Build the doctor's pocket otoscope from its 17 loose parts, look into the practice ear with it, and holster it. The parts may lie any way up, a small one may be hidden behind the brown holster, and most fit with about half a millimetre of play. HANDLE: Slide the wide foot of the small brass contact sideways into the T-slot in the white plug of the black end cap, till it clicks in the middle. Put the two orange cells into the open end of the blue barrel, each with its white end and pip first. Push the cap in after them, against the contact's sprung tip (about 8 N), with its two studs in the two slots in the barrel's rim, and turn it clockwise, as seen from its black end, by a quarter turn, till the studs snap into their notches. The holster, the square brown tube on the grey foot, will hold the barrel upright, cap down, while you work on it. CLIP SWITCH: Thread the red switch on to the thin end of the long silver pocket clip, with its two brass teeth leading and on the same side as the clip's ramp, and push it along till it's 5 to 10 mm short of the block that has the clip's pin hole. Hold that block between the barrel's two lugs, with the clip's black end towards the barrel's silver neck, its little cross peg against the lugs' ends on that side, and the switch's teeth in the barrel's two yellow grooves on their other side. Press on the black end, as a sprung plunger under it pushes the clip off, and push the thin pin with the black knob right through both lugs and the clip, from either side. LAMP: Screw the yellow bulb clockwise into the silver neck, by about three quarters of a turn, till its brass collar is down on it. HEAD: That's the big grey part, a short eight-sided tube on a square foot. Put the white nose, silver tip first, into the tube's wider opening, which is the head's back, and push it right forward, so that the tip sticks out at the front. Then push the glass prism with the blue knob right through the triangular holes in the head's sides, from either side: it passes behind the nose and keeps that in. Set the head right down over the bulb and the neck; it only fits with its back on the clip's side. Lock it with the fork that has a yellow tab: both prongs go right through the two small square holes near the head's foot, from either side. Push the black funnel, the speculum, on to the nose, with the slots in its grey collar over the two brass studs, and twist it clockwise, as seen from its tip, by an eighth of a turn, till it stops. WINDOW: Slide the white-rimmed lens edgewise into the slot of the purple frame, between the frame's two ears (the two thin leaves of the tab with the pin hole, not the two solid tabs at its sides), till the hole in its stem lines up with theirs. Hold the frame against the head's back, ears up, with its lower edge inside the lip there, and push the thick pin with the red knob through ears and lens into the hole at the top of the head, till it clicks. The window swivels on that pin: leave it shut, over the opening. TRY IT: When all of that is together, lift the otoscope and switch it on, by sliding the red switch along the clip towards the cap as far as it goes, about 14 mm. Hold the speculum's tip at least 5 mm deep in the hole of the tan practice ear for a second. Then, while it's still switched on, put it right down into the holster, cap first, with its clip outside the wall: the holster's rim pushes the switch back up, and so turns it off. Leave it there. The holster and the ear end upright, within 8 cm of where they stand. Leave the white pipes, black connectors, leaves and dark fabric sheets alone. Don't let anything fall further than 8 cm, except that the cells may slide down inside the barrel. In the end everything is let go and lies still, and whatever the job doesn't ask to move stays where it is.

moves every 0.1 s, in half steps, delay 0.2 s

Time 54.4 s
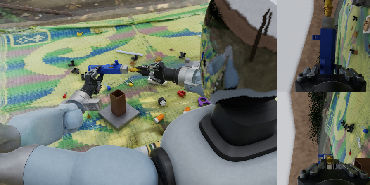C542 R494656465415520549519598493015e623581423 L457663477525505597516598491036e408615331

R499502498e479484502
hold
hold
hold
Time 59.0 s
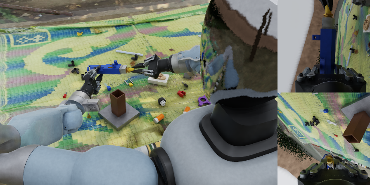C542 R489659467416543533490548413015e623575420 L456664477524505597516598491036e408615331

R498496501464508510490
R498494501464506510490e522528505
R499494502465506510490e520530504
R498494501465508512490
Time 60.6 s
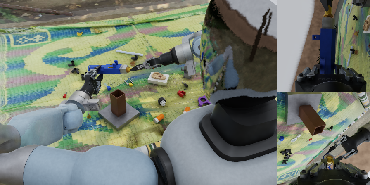C542 R489661465408539504472441424015e632592423 L456663477525505597517598491036e408615331

R498496506464506510490
R496496505464508510490
R496496505465508510490e505532504
R498496506465508510490e505534504
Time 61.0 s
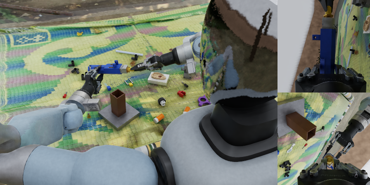C542 R489661465406533498473421445015e632596424 L456663477525505597516598491036e408615331

R499496504463508512490
R499496504464508510490
R500496506464508510490
R499496504481504507490
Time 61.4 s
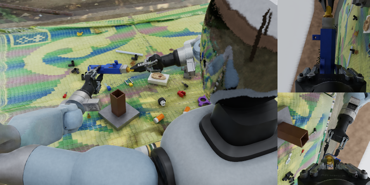C542 R489661464403526495477408470015e632602425 L456663477525505597516598491036e408615331

R498498506
R498496506
R499496504
R500500500
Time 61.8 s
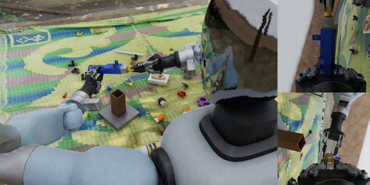C542 R489661464403522494480404482015e632603425 L456663477525505597516598491036e408615331

hold
hold
hold
hold
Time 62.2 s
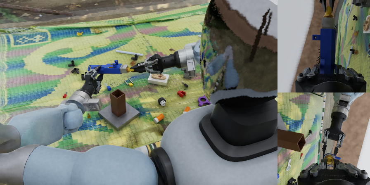C542 R489661464402521495480404481015e632604425 L456663477525505597516598491036e408615331

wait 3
R499496502484502504490
R498494506467506506490
R498496506462508507490
R498498506466508508490
R498498506465508510490
R499498504464506510490
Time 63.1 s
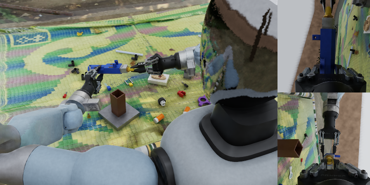C542 R489660464401516495484401504015e632606425 L456663477525504597517598491036e408615331

R499498504464506510490
R497498503464508510490e504528499
R497498503464508510490e507530498
R499498502464506510490
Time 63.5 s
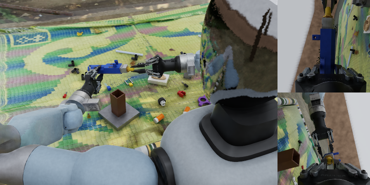C542 R488660464400508497492405531015e631609426 L456663477525505597516598491036e408615331

R499498502464506508490
R499498502464506508490
R500498500464506510490e512534493
R498500499464508510490e516540490
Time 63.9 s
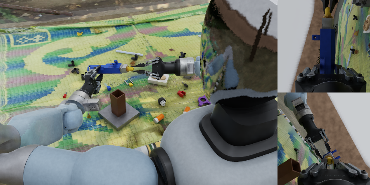C542 R488659464400501501500417556015e632614425 L456663477524505597516598491036e408615331

R498498499463508512490
R498498499464506510490
R501498498464506510490
R501498498464506510490e517536486
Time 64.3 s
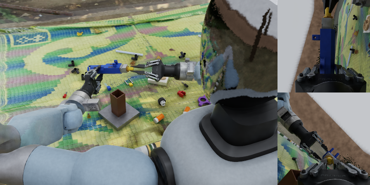C542 R488659464400495507509436576015e634619424 L456663477524505597516598491036e408615331

R501498498464506510490e517544484
R498498499464508510490
R498498499464508510490
R498498499464506510490
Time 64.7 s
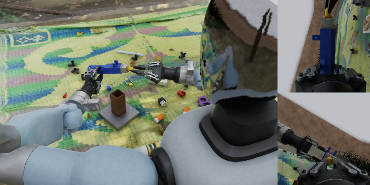C542 R488658464401491514516459590015e637625422 L456663477525505597516598491036e408615331

R499498498464506510490e513534485
R501500498464506510490e514538483
R501498498461506511490
R501498498464506510490
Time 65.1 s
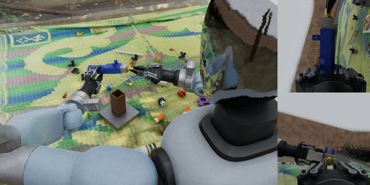C542 R487658464403489522523486596015e638629420 L456663477524505597516598491036e408615331

R499500498464508510490
R499500498464508510490
R499500498464506510490e508524488
R501498498464506510490e509526486
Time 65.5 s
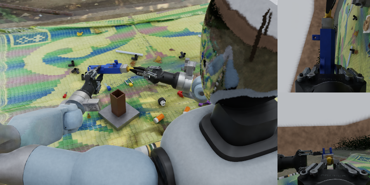C542 R487657465405490530528515595015e640633418 L456663477525505597516598491036e408615331

R501500496464506510490
R501500496464506510490
R499500498464506510490
R499500498464508510490
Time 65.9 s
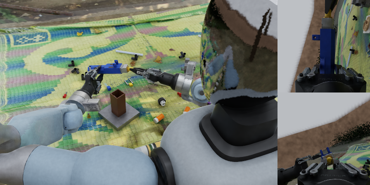C542 R487657465407493537531542585015e641636416 L456663477525505597516598491036e408615331

R499500498464508510490
R499500496464506510490
R499498496464506508490
R499498498464506508490e503522490
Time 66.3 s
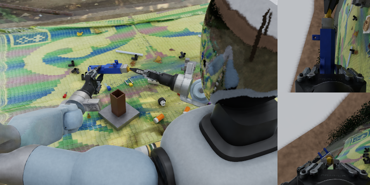C542 R488657465410497543531566569015e642638415 L457663477525505597516598491036e408615331

R499498498464506510490e501524490
R499498498463508512490
R497498497479504506490
R497498497
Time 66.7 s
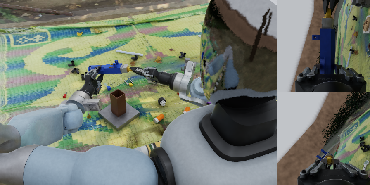C542 R488657466412504548529583547015e642641414 L457663477525505597516598491036e408615331

R496500499
R496500499
R500500500
hold
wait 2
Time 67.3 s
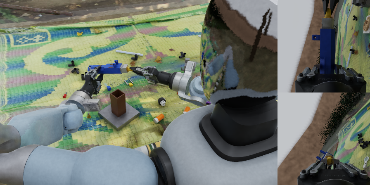C542 R488657466413506548528586542015e642642414 L456663477525505597517598491036e408615331

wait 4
R500500500500500500514
R500500500500500500514
R500500500500500500512
hold
hold
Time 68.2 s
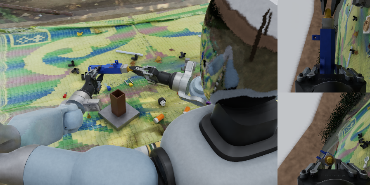C542 R488657466412505548528586542025e642642413 L457663477525505597516598491036e408615331

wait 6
R500500500516498496500
R500500500531494493500
R501502502534494492500
R502502507534494492500
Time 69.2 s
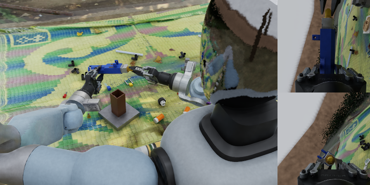C542 R487656465412503547529582549027e642642414 L457663477525505597516598491036e408615331

R501502504536494492500
R502502507536494492500
R501502504534494492500
R501500504536494492500e498506499
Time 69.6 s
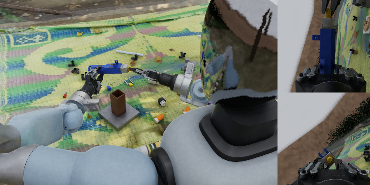C542 R487657465409496542530565570027e642641414 L457663477525505597516598491036e408615331

R499500502536494492500e499508498
R501504504534494492500
R501500504536494492500
R500500506536494492500
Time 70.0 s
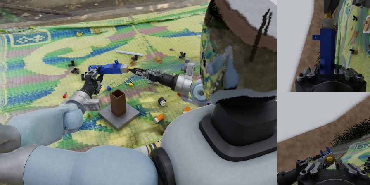C542 R487657464407491536529542586027e642641414 L457663477525505597516598491036e408615331

R501500504536494492500
R501500504536494492500
R501500504534494492500
R500498506534494492500e496504501
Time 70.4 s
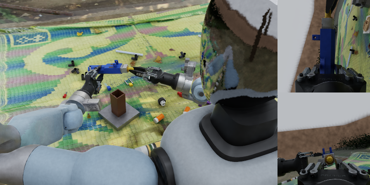C542 R487658464405488528526516595027e641640415 L457663477525505597516598491036e408615331

R499498504536494492500e496508501
R500500506536494492500
R501502504536494492500
R500496506536494492500
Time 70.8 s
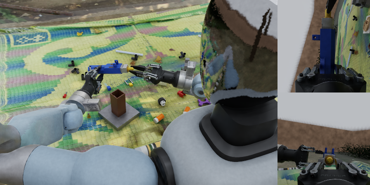C542 R487658464403487520522489597027e640640416 L457663477525505597516598491036e408615331

R499498504536494492500
R501498504536494492500e494508500
R500500506536494492500e494512498
R502498507533494494500
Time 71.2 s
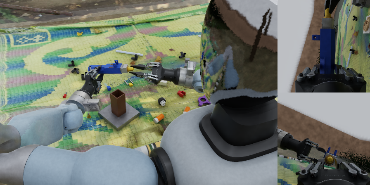C542 R487659464401489512515462591027e639639417 L457663477525505597516598491036e408615331

R501498504533494494500
R500496506536494492500
R498494506536494492500
R500494506536494492500e494510500
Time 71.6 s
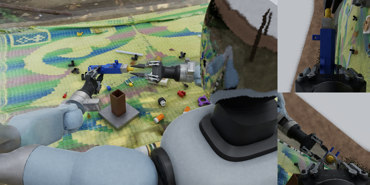C542 R488660464400493504508440579027e638639418 L457663477525505597516598491036e408615331

R499496504536494492500e494514498
R500496506535494494500
R499496504535494494500
R500492506535494494500
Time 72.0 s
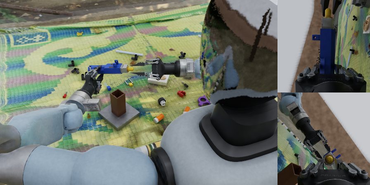C542 R488660464400499498499420560027e636640418 L457663477525505597516598491036e408615331

R499490504535494494500
R498492506535494494500e493504502
R499492504520496498500e496508501
R501494504
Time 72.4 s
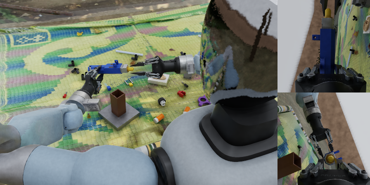C542 R488661465400506493492408537027e636638419 L457663477525505597516598491036e408615331

hold
hold
hold
R500500500500500500473
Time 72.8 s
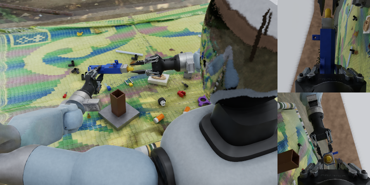C542 R488660465401507492491406532027e635639419 L457663477525505597516598491036e408615331

R500500500500500500473
R500500500500500500483
R499498502500500500486
R499498502500500500486
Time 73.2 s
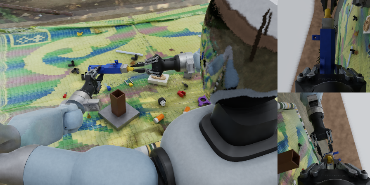C542 R488660465401507492491406532015e635639419 L457663477525505597516598491036e408615331

R499500502502500501486
hold
hold
hold
hold
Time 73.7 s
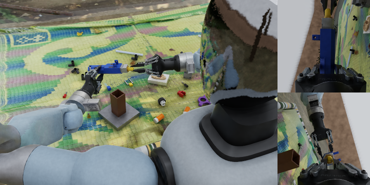C542 R488660465401507492491406532015e635639419 L457663477525505597516598491036e408615331

R500498500484504504490
R498498501469506507490
R494502500465506506490
R492502498465506506490
R500500500500500500490
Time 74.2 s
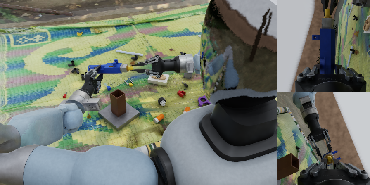C542 R487660465400503494495411545015e635640419 L456663478525505597516598491036e408615331

R500500500500500500490 L504502499
R499496502491502501490 L504498501
hold
L504500499
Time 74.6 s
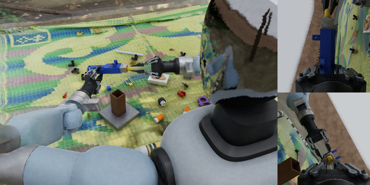C542 R487660465400501496497415553015e635641419 L456663477524505597516598491036e408615331

L504500499
R500498500500500500514
R498498499500500500509
R498498499500500500507
hold
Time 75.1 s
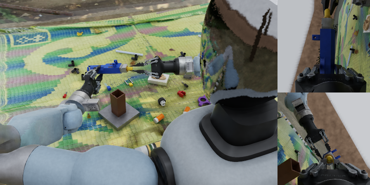C542 R487660465400501496498416554019e635641419 L456663477525505597516598491036e408615331

hold
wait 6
R529512501500500494531
R556522501497498489531
R563524505497500489522
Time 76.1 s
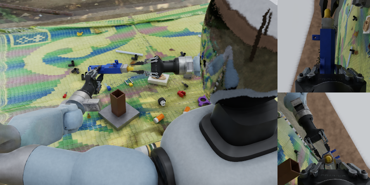C542 R488660465400501496497416554028e636640418 L457663477525505597516598491036e408615331

R534544504496500480506
R511566504495498469500e495504503
R502546507496498478500e489510503
R505544510494500479500
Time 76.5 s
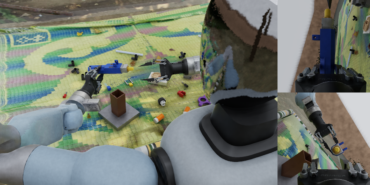C542 R497668465401515495485419556054e641637416 L457663477525505597516598491036e408615331

R510568509491500468500
R506544508494498477500
R510538507494498477500
R519560506491500468500
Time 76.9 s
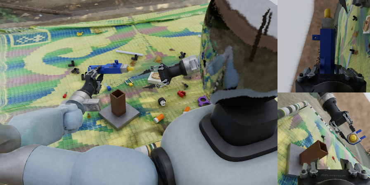C542 R498679466406532492470426560054e638637418 L457663477525505597516598491036e408615331

R526560504490498465500e479498513
R531556501488498465500e477498514
R536548505488500465500
R540542500488500465500
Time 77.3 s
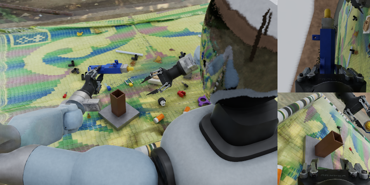C542 R502690466416553488453439563054e634635421 L457663477525505597516598491036e408615331

R544534499488500465500
R549530496486500464500
R552520493483500466500
R555512492483502466500
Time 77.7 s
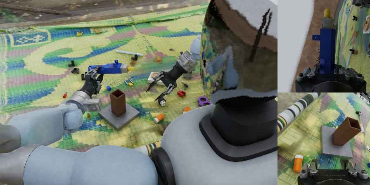C542 R511698465433571481438460568054e630632424 L457663477525505597516598491036e408615331

R555508490485502466500
R550504486484502470500
R531502493489502482500
R514514496495502490500
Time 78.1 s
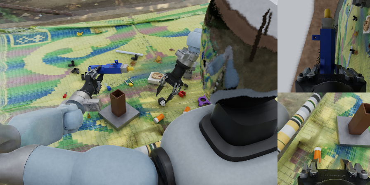C542 R522701462452583472432485571054e625627427 L457663477525505597516598491036e408615331

R507526492496502493500
R505530489498500493500e493488504
R507528490497502495500e494484505
R506518495
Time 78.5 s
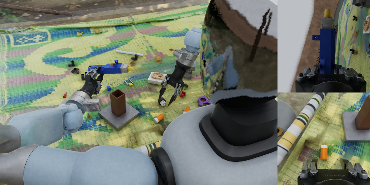C542 R525703460458585469431493572054e623626429 L457663477525505597516598491036e408615331

R503514497499500498500
R502514494497500495500
R502516492
R504518495e493488504
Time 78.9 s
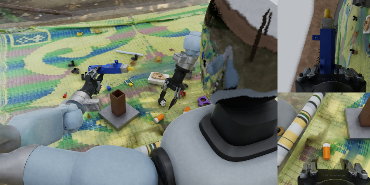C542 R526707459460586468432495573054e622624429 L457663477525505597516598491036e408615331

R505514497e494482505
R506506502
hold
hold
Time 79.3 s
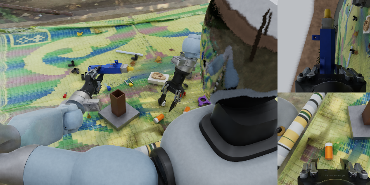C542 R526709458461586467432497573054e621623430 L457663477525505597516598491036e408615331

hold
R495510496499502498487
R490520491499502498487
R488528486499500498490
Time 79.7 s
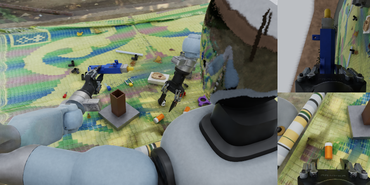C542 R526709458461586467432497573054e621622430 L457663477525505597516598491036e408615331

R492532485
R491528489
R494524492e491498503
R496520493499502498500e491494503
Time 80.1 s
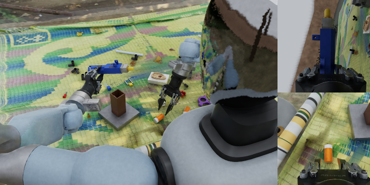C542 R523714455462587467432498573041e619624430 L457663477525505597516598491036e408615331

R501510498
R498506499
R497510497
R495514494
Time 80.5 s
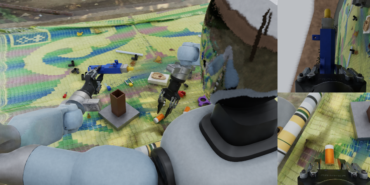C542 R522717454463587467432499574041e617624431 L457663477525505597516598491036e408615331

R496516493
R497512495
R501508498
R502504499
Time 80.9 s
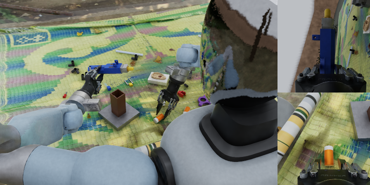C542 R521719453463587467432499574041e617625431 L457663477525505597516598491036e408615331

R502504499
R502504499
R502504499
R502504499
R502504499
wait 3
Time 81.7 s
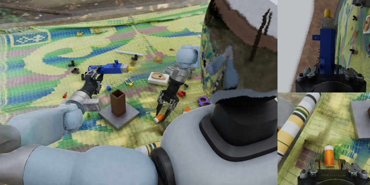C542 R521719453463587467432499574041e616625431 L457663477525505597516598491036e408615331

R500500500500500500460
R500500500500500500460
R500500500500500500471
R500500500500500500478
R500500500500500500478
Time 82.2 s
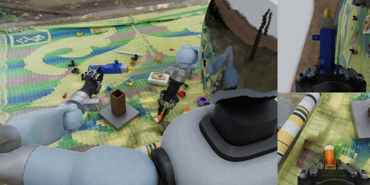C542 R521720453463587467432499574023e617625431 L457663477525505597516598491036e408615331

R500500500500500500478
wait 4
R497470503504498501490 L507498496501508511490
R494440505508496502490 L516494490502516520490
R491436508509494505490 L509492490504514516490
R487436509512492508490 L511492491504516520490
R487434509518488510490 L519494487504522526490
